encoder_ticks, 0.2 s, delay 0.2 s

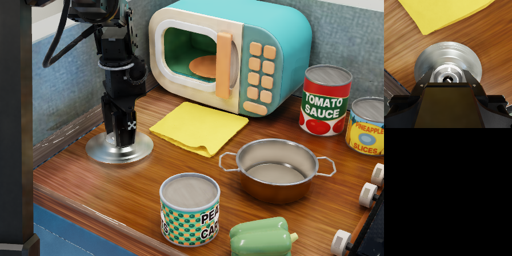R joints 30 23 5 -1 64 61, 309 180 29, -5 -2 -100, -51 -86 5, 35. Camera -135 -243 402, 70 49 -52, 57 -82 0
2393,2315,2102,2036,2781,2741,35

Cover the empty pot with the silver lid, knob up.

2220,2209,2111,2038,2838,2564,0
